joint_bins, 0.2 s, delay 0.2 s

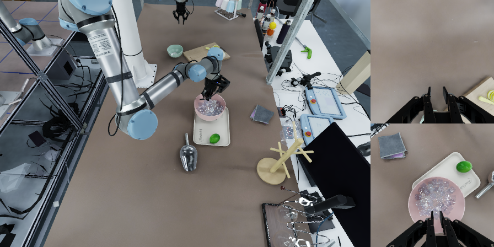R joints 51 -67 103 -93 122 88, 518 -330 144, 0 0 -100, -62 -78 0, 20. L joints -40 -67 -129 -113 -117 216, 285 507 163, 1 0 -100, 99 -10 1, 36. Camera 425 -1130 1004, -4 57 -82, 100 7 0

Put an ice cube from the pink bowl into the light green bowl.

129 130 131 123 129 120 0 128 128 128 128 128 128 105
